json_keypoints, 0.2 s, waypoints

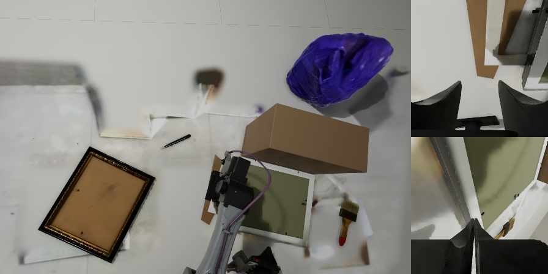R 184 -122 95, 69 -20 -70, 63 -31 71, 0. L 382 71 108, 3 2 -100, -30 -95 -3, 46. Camera 451 209 893, 19 -13 -97, -2 -99 13
{"right": {"points": [101.6, -98.2, 178.8, 177.8, -118.9, 87.9, 190.4, -125.1, 102.1]}, "left": {"points": [378.6, 68.2, 228.2, 372.0, 39.2, 107.4, 391.5, 102.0, 109.2]}}

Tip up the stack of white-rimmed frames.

{"right": {"points": [87.1, -79.9, 130.1, 173.9, -104.5, 50.3, 185.5, -107.5, 66.4]}, "left": {"points": [395.9, 42.4, 193.4, 383.3, 13.0, 73.1, 404.7, 75.0, 73.7]}}
